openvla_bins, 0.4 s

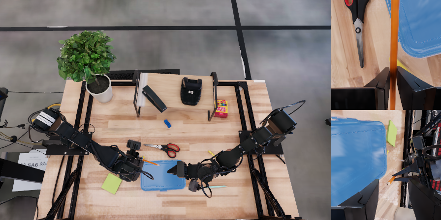R 31 273 880, -89 19 41, -45 -37 -81, 30. L -132 233 963, 37 12 92, -23 97 -4, 6. Camera 1051, 1 -42 -91

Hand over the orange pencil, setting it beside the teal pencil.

128 128 127 128 127 128 97 145 128 122 153 158 157 0
